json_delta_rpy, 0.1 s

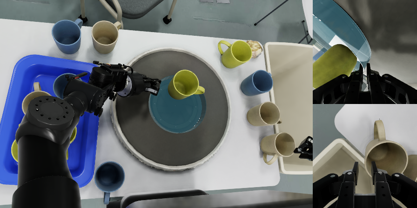R 168 -493 131, 3 4 -100, 67 74 5, 25. L 408 4 66, 28 -75 -60, 57 63 -53, 9. Camera 149 207 874, 21 -24 -95, 0 -97 24

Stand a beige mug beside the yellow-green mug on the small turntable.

{"right": {"grip": 0.29}, "left": {"grip": 0.04}}
